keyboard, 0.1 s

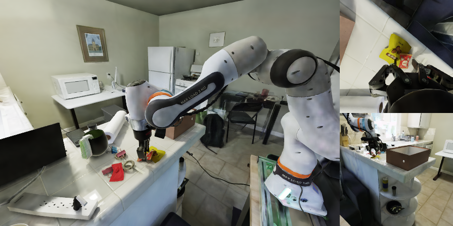R -103 442 487, 3 100 6, -6 7 -100, 56. Camera 471, 1 42 91, 100 -2 0

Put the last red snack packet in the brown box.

> f1 x5
